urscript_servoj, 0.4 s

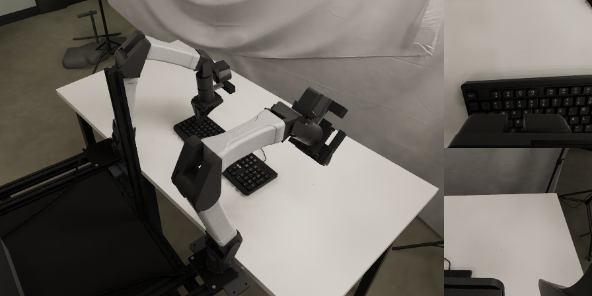R joints 0 73 71 -41 0 0, 337 -285 236, 73 0 -68, 0 -100 0, 74. L joints -12 102 76 -59 0 -9, 290 217 58, 7 -2 -100, -5 -100 1, 0. Camera -349 -748 986, 45 58 -68, 79 -61 0
servoj([0.0065, 1.2708, 1.2391, -0.7183, 0.0003, -0.0021]) # right
rq_move(1) # right
servoj([-0.2092, 1.7888, 1.3204, -1.0263, -0.0035, -0.1638]) # left
rq_move(255) # left

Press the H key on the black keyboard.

servoj([-0.3968, 1.9473, 1.3967, -1.0174, 0.0034, -0.1608]) # left
